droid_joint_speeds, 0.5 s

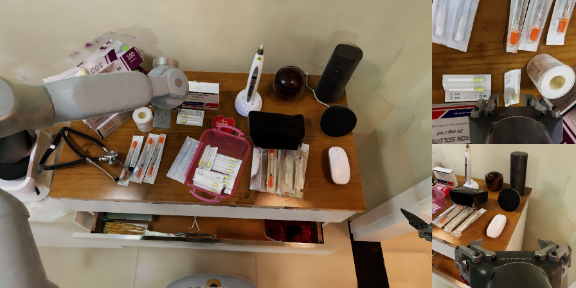R joints -144 48 110 121 55 -32 -49, 294 -463 165, 73 31 -60, 37 -93 -3, 102. L joints 141 64 -81 -87 23 -21 55, 611 160 21, 36 15 -92, 0 99 16, 45. Camera 91 -9 852, 44 1 -90, 3 -100 0

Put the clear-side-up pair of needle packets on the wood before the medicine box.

[0.00, 0.00, 0.00, 0.00, 0.00, 0.00, 0.00, 0.00, -0.30, -0.06, -0.09, -0.21, -0.26, -0.17, 0.19, 0.51]
